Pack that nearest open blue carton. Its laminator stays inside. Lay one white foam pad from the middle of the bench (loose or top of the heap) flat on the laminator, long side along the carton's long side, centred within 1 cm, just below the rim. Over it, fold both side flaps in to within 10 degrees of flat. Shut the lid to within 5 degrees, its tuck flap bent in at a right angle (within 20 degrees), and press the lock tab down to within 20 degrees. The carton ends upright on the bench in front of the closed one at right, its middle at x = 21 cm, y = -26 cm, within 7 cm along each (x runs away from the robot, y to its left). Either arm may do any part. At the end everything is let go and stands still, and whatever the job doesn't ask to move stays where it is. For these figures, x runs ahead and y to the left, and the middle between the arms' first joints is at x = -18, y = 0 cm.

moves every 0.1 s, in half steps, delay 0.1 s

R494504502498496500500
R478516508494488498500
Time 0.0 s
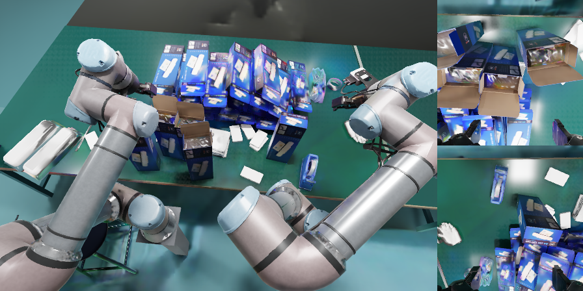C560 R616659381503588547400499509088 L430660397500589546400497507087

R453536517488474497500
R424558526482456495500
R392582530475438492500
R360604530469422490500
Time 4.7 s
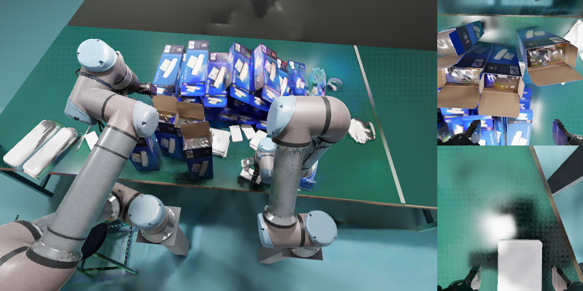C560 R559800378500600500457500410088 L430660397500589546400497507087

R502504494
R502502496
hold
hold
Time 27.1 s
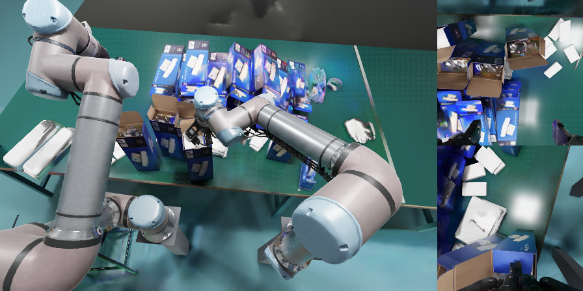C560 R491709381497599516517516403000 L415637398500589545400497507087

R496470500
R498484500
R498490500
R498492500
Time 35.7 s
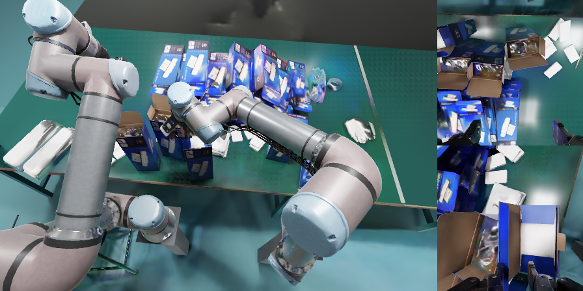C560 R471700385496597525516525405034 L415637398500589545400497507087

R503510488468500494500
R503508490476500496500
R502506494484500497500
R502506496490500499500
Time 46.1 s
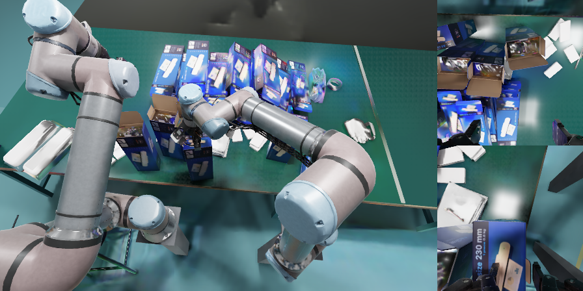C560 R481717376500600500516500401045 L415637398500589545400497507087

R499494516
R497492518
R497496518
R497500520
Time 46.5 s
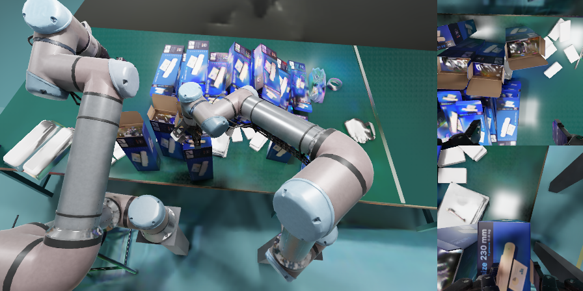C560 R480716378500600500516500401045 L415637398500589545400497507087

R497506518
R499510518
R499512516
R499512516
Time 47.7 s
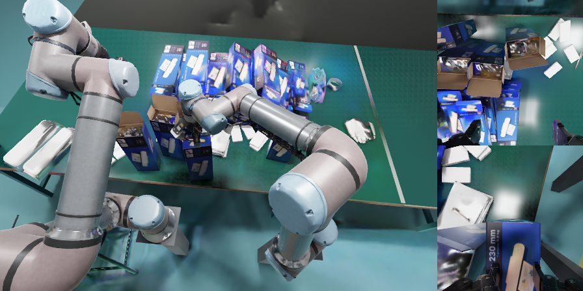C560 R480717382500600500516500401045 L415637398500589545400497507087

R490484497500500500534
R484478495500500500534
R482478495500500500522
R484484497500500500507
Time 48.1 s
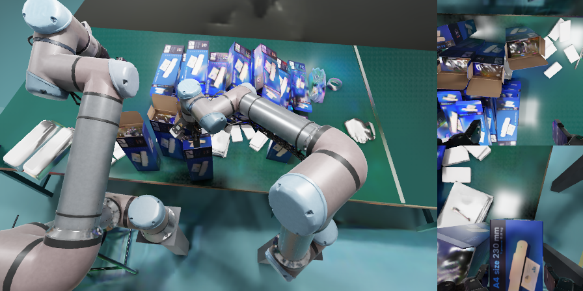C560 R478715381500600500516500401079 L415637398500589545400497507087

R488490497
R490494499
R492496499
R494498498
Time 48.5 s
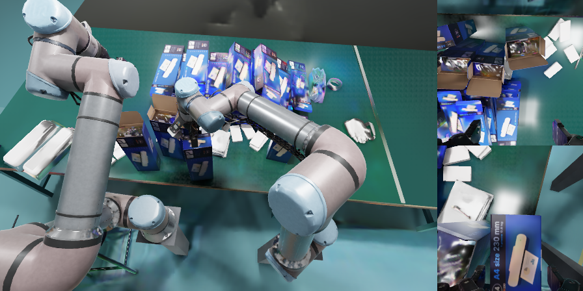C560 R477714381500600500516500401079 L415637398500589545400497507087

R496498500
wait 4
R500506500
R500512500
R500522500
R500530498
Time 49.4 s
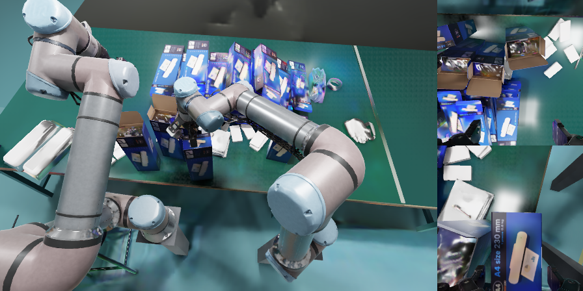C560 R476714381500600500516500401079 L415637398500589545400497507087

R502538498
R502542498
R502544498
R502546498
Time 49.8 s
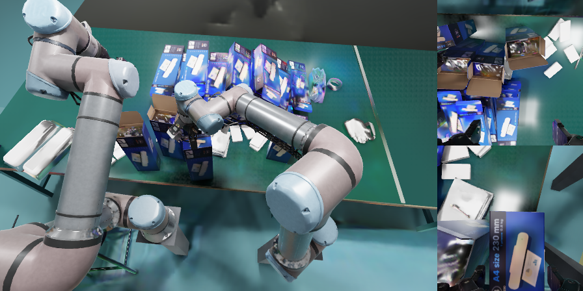C560 R476719381500600500516500401079 L415637398500589545400497507087

R502544498
R502542500
R500534500
R500524500
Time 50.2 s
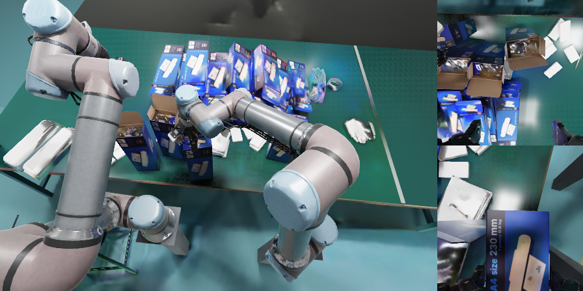C560 R476724381500600500516500401079 L415637398500589545400497507087

R500516500500500500472
R502510498500500500472
R502506498500500500472
R502504498
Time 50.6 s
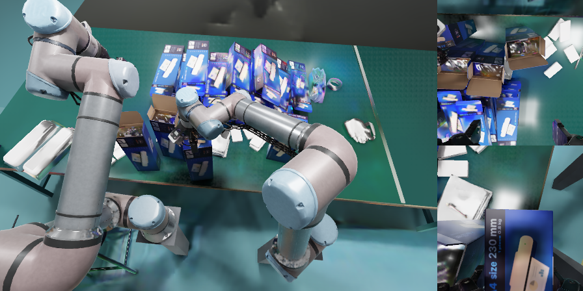C560 R476725381500600500516500401073 L415637398500589545400497507087

R502504498500500500478
R502504498500500500478
R502504498500500498478
R502504500
R502504500
R502504500
R502502500
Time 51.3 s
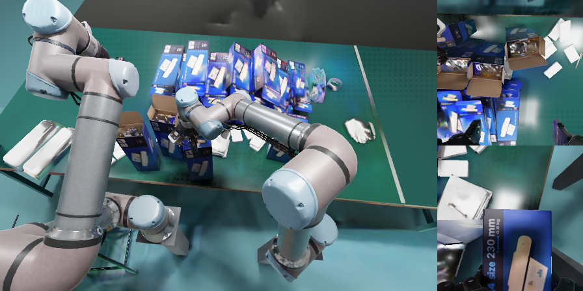C560 R476725381500600500516500401073 L415637398500589545400497507087

R502496500
R502490498
R509474489
R513456479
R525432464
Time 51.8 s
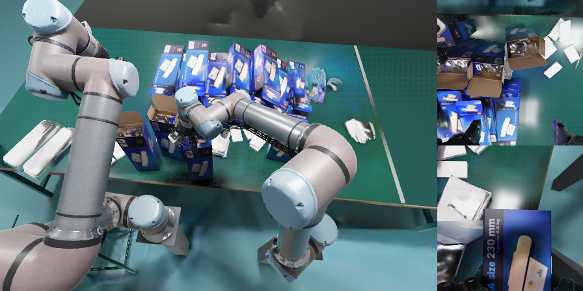C560 R477724380501600499516499401073 L415637398500589546400497507087

R537414451
R533430457
R526452466
R517472481
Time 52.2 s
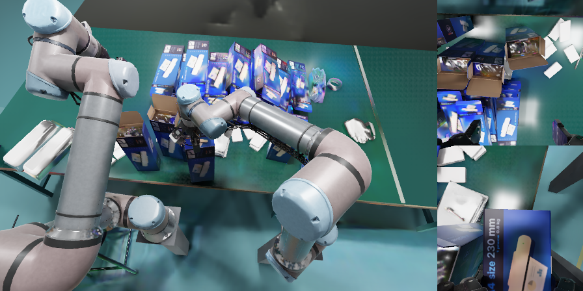C560 R480716376501600500516500401073 L415637398500589546400497507087

R509484489
R504490494
R502494498
hold
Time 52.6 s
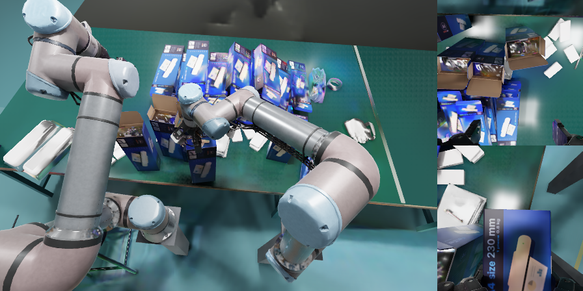C560 R481713374501600500516500401073 L415637398500589546400497507087

hold
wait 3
R511502507
R544502525
R594500547
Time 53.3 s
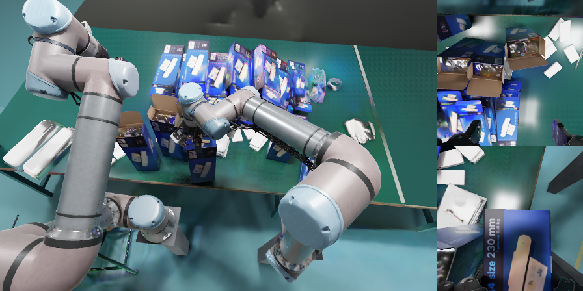C560 R482713375500600500516500401073 L415637398500589546400497507087

R656498571
R715498585
R767502585
R719502562
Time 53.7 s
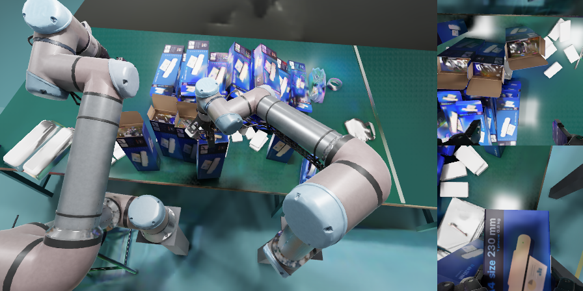C560 R502713384500600500516500401073 L415637398500589546400497507087

R744506548
R763512527
R712510517
R733518499
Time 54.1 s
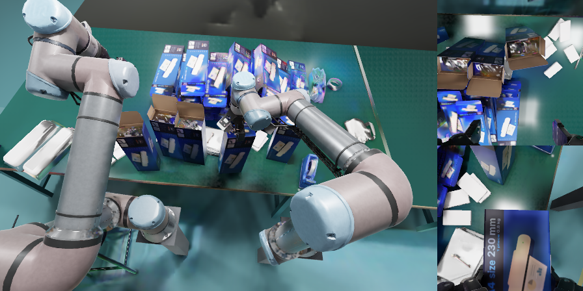C560 R532714390500600500516500401073 L415637398500589546400497507087

R737524479
R748530460
R740534442
R712536434
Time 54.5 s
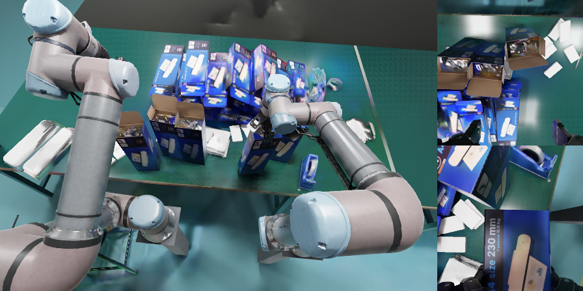C560 R560717387500600500516500401073 L415637398500589546400497507087

R672534435
R624528447
R577518462
R544510477
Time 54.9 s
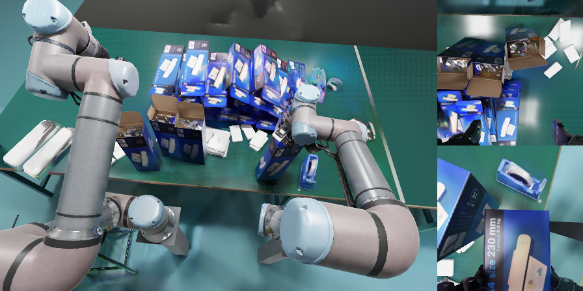C560 R580721380500600500516500401073 L415637398500589546400497507087

R523506488
R512502493
R506502498
hold
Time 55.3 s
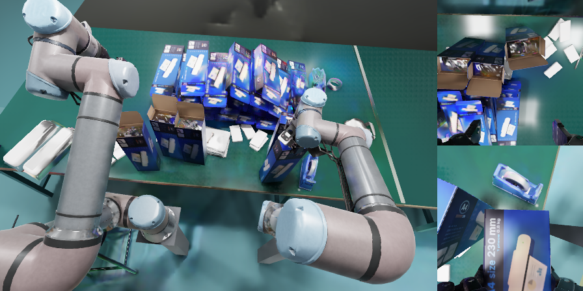C560 R583721379500600500516500401073 L415637398500589546400497507087

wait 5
R502500502
R504500502
R504500504
R506500504
R506502504
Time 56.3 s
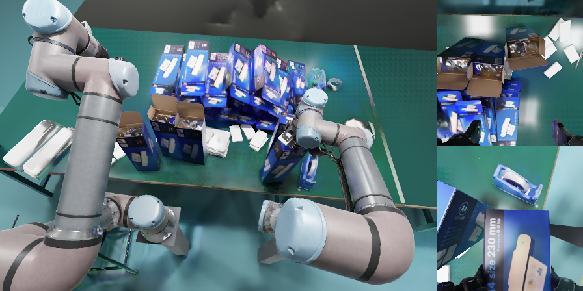C560 R583722379500600500516500401073 L415637398500589546400497507087

R508502503
R508500503
R508500503
R508500503
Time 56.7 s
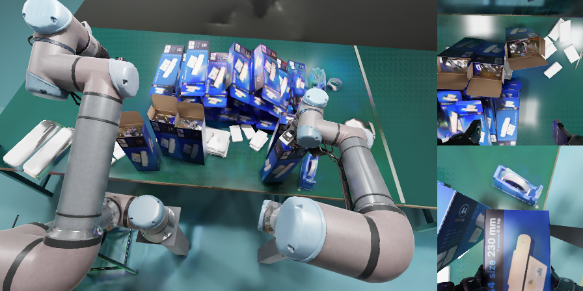C560 R584722379500600500516500401073 L415637398500589546400497507087

R508500505
R508502505
R508502505
R508500505
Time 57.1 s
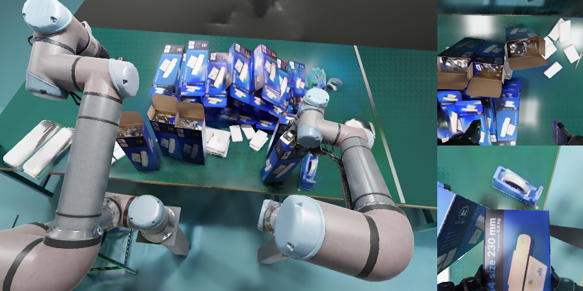C560 R585722379500600500516500401073 L415637398500589546400497507087

R508500505
R508500505
R508500505
R506500506
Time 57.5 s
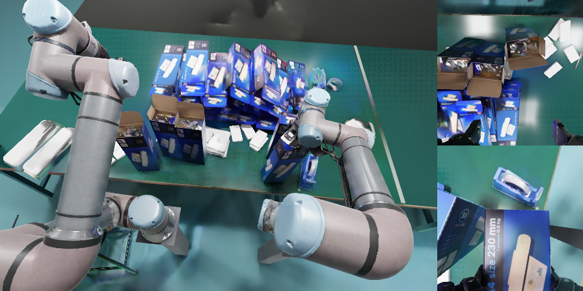C560 R586722380500600500516500401073 L415637398500589546400497507087

R506502504
R506504504
R504504504
R504506502
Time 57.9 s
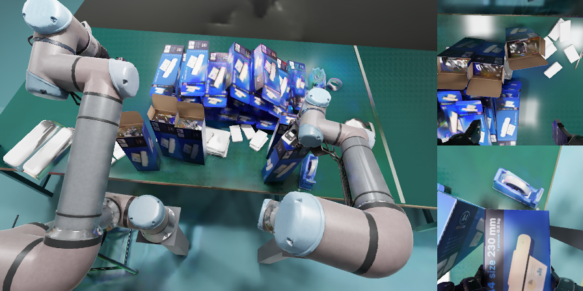C560 R587722380500600500516500401073 L415637398500589546400497507087

R502508502
R502508500
R500508500
R500508500
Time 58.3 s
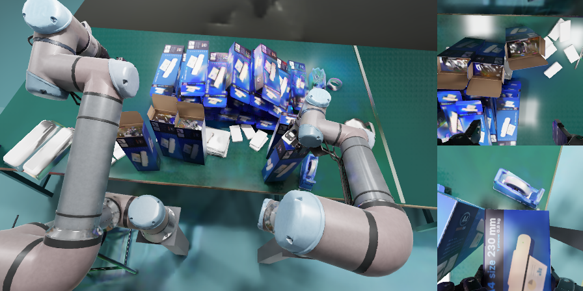C560 R587723380500600500516500401073 L415637398500589546400497507087

R500508500
R500508500
R500508500
R500500500
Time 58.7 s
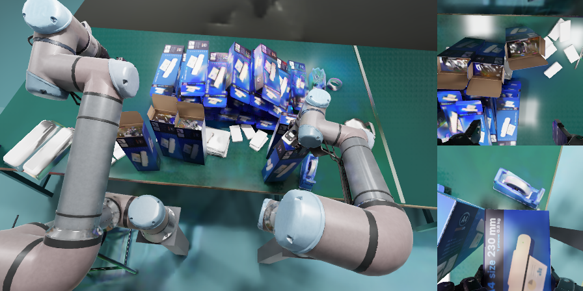C560 R587724380501600501516501401073 L415637398500589546400497507087

hold
R500498498
R500496498
R500496498
R496498498
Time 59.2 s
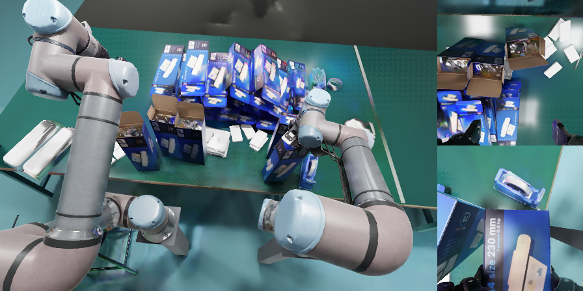C560 R587724380500600500516500401073 L415637398500589546400497507087

R492500499
R486500499
R482502497
R480502497
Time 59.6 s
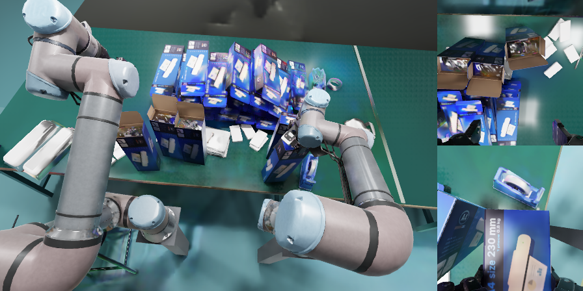C560 R586724380500600500516500401073 L415637398500589546400497507087

R486502497
R486502497
R486502497
R486502497
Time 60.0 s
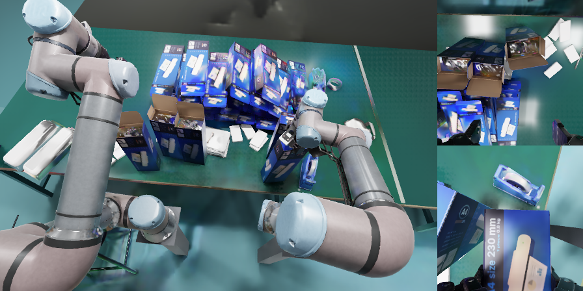C560 R584724380500600500516500401073 L415637398500589546400497507087

R486502497
R486502497
R488502499
R490502499
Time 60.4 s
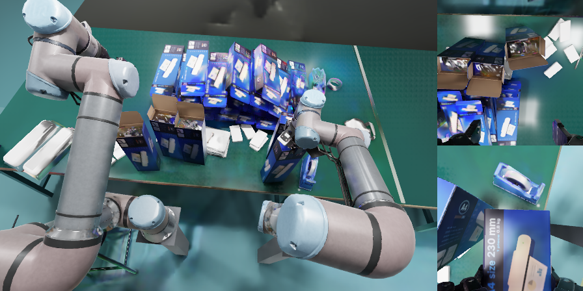C560 R582724380500600500516500401073 L415637398500589546400497507087

R490502499
R492504499
R492504499
R492504499
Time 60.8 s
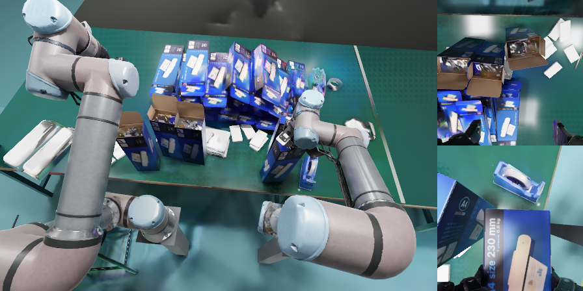C560 R581724379500600500516500401073 L415637398500589546400497507087

R492504499
R490504499
R492504499
R492504499
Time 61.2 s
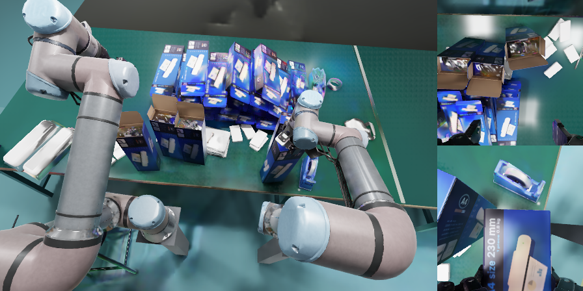C560 R580724379500600500516500401073 L415637398500589546400497507087

R492504499
R492504499
R492504497
R492504499
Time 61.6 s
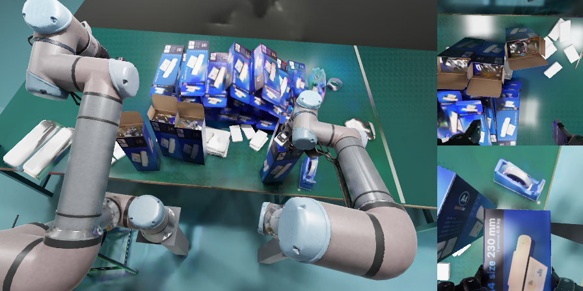C560 R579724379500600500516500401073 L415637398500589546400497507087

R494504498
R496502498
hold
hold
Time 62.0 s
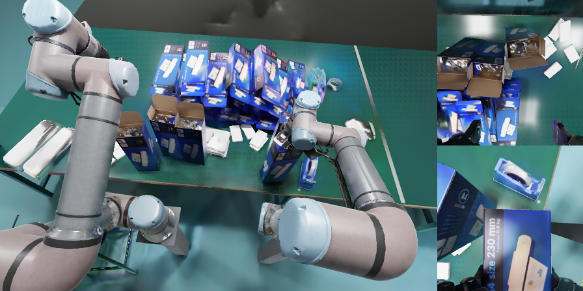C560 R579725379500600500516500401073 L415637398500589546400497507087

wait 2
R500502498500500500516
R500502500500500500516
R500502500500500500516
R500502500500500500516
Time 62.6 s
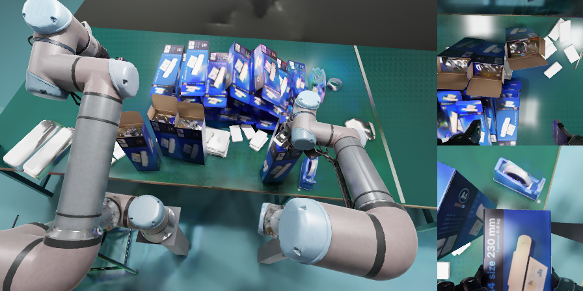C560 R578725379500600500516500401075 L415637398500589546400497507087

R500500500500500500513
hold
hold
hold
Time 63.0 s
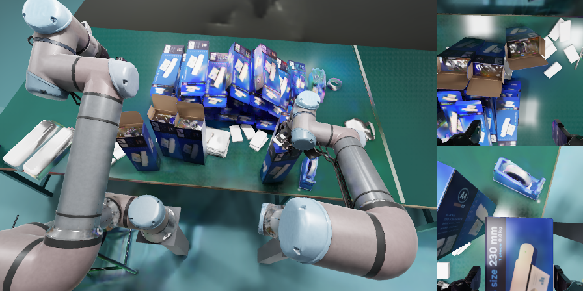C560 R578725379500600500516500401088 L415637398500589546400497507087

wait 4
R500496500
R502494500
R502478500
R502460500
R500418500
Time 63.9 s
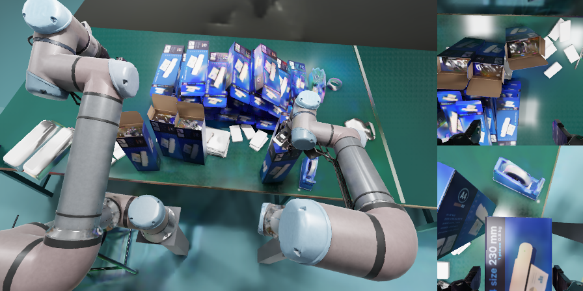C560 R578723379500600500516500401088 L415637398500589546400497507087

R500382502
R500352502
R500332500
R500366500
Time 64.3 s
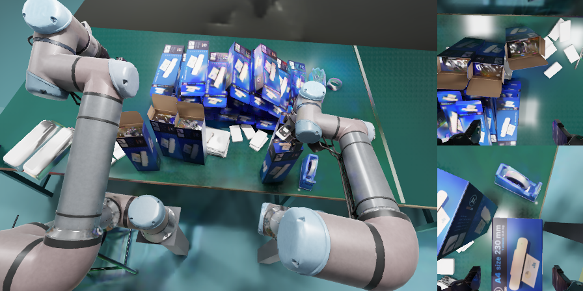C560 R579709379500600500516500401088 L415637398500589546400497507087

R500406498
R500446498
R500474498
R500488500
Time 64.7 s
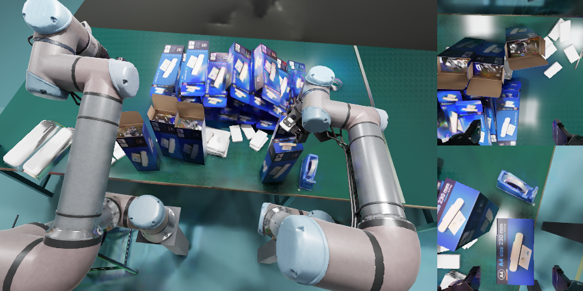C560 R578698379500600500516500401088 L415637398500589546400497507087

R500494500
hold
hold
hold
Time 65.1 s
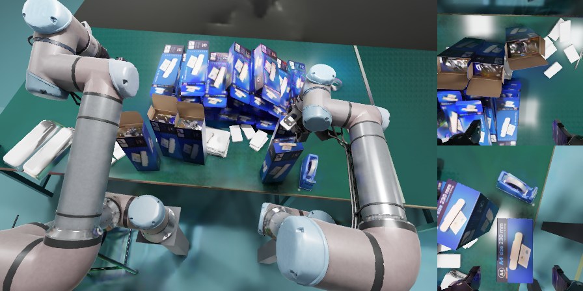C560 R578697379500600500516500401088 L415637398500589546400497507087

hold
hold
hold
hold
